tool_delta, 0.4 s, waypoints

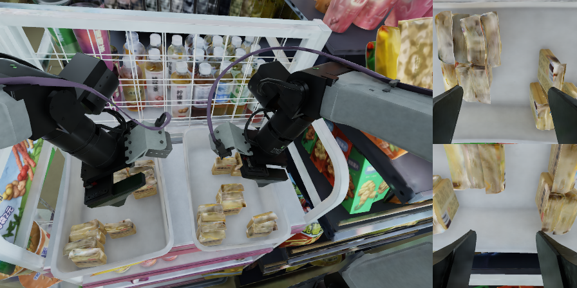R 160 444 266, -27 96 -7, -17 2 99, 61. L -128 441 218, 43 90 9, 25 -3 -97, 87. Camera 566, 12 80 59, 99 -15 0

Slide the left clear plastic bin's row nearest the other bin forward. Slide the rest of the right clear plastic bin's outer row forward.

R498573521493499497501 L536456550500514502501
